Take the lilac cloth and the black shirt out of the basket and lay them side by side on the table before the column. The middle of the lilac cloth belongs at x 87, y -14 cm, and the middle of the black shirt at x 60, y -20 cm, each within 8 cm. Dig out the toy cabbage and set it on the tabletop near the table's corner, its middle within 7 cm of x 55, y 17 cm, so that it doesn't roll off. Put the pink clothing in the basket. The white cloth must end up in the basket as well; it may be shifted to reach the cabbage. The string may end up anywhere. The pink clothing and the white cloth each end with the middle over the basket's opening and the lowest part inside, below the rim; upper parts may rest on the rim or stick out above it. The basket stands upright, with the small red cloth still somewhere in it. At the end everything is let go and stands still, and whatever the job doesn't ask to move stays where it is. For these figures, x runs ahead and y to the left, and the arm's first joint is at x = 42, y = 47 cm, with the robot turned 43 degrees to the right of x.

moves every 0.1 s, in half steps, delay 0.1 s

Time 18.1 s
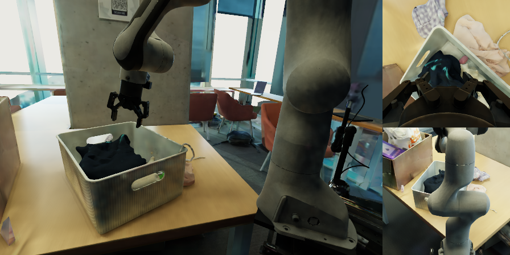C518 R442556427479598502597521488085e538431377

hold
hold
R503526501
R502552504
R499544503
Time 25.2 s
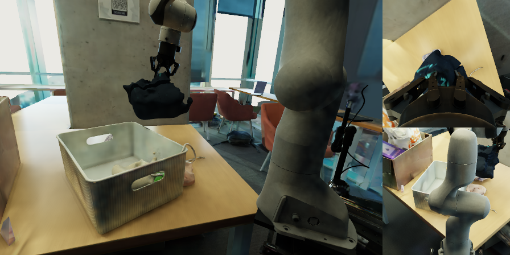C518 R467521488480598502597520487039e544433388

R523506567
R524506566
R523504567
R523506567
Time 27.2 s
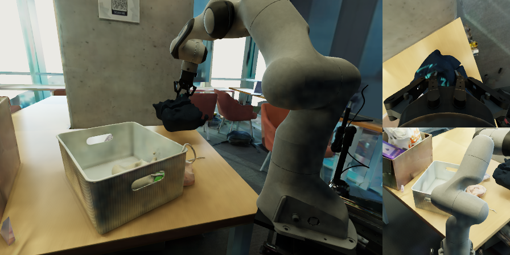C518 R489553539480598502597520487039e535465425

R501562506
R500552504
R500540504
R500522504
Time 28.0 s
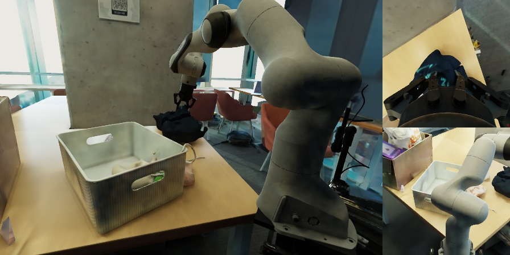C518 R489568539480598502597520487039e534472428

R500516504
R500516504
R500518504
R500518504
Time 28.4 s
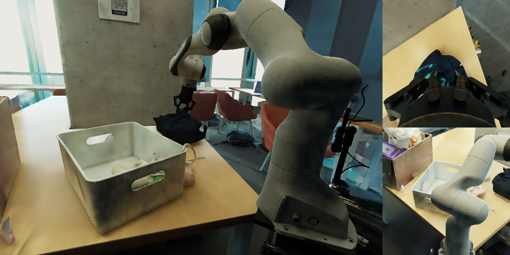C518 R489571539480598502597520487039e534473428

R500512504501500502540
R500506504501500502540
R500504504501500502540
R500504504501500502538
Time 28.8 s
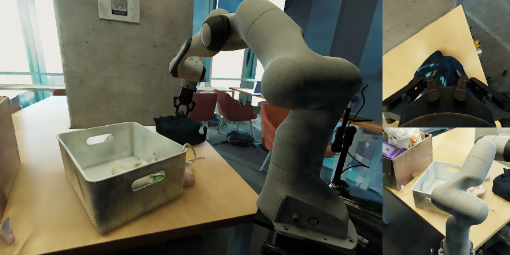C518 R489573539480598502597520488052e534474429

R502506504500500500530
R502504504500500500521
R500502500500500500512
R500500500
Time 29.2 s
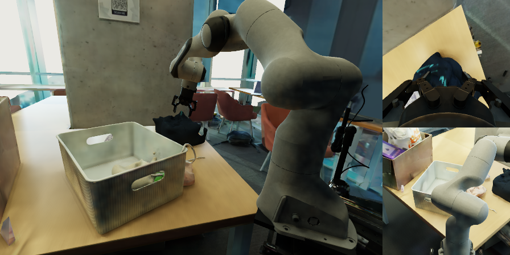C518 R489574540479598502597521488083e534475429

hold
hold
hold
hold
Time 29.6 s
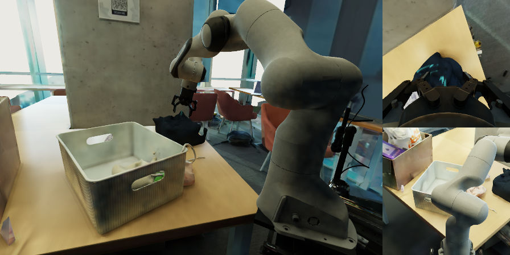C518 R490574540479598502597521488085e534475429

hold
hold
hold
R510454497
R519410497
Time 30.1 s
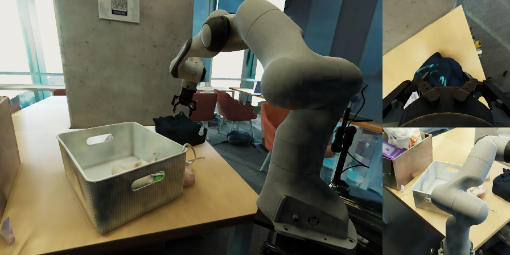C518 R490573540479598502597521488085e535473428

R519390475500502500500
R513412455499504498500
R500466437500508496500
R493488437502512495500
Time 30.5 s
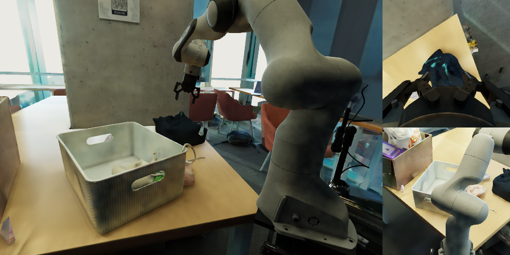C518 R493554534480598502597520485085e537460421

R492500435502512495500
R493500434503510496500
R492498435503510496500
R491500433503510496500
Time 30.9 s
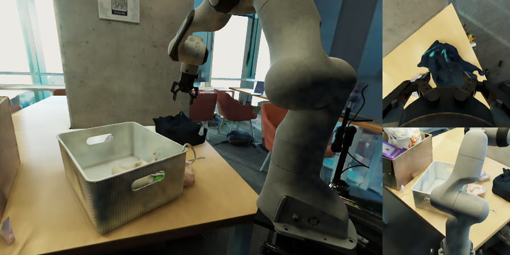C518 R490553520483598505596517478085e536449411

R491498433500510496500
R492498435500510496500
R493498437503510496500
R492500435503510496500
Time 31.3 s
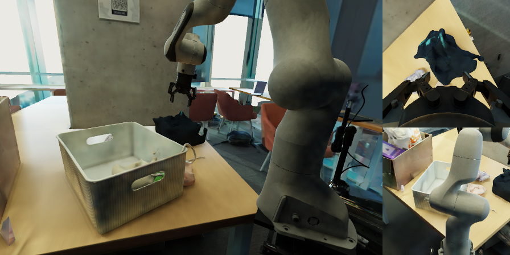C518 R488552506486599506594515471085e537442402

R491500433503510496500
R493498437502510495500
R493498437503510496500
R492498435503510496500
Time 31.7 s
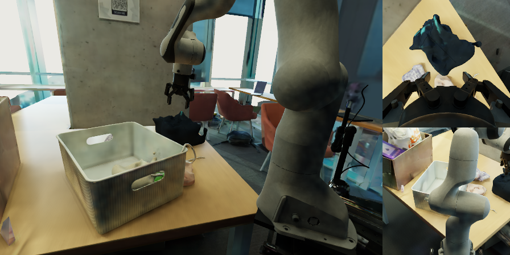C518 R486552492490599508593512464085e540436394

R493498437503510496500
R493498437500510496500
R491498437500510496500
R491498437503510496500
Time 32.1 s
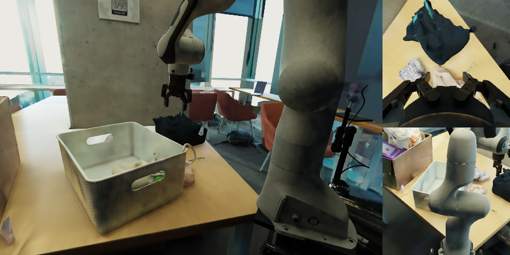C518 R484552480493599508590510458085e543432387

R490498436503510496500
R492498435503510496500
R491498437503512496500
R491498437503512496500
